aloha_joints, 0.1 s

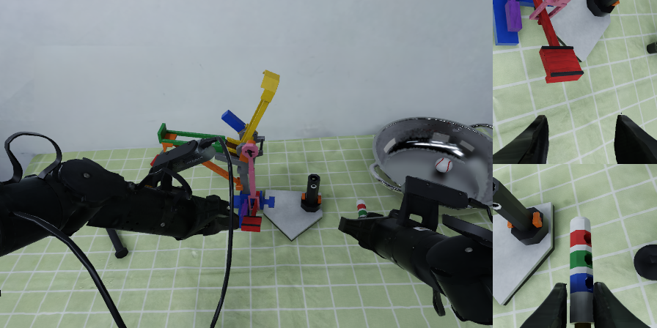R joints 41 81 -28 91 -24 -44, 298 -161 107, 71 9 -69, -16 -94 -29, 13. L joints -21 82 -46 -56 34 27, 287 76 152, 32 -60 -73, -24 -80 55, 38. Camera 13 14 547, 71 4 -70, 0 -100 -7
[-0.364, 1.433, -0.800, -0.969, 0.598, 0.471, 0.38, 0.708, 1.412, -0.495, 1.595, -0.421, -0.766, 0.13]

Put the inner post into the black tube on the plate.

[-0.317, 1.422, -0.780, -1.017, 0.675, 0.389, 0.38, 0.682, 1.252, -0.407, 1.525, -0.197, -0.771, 0.00]
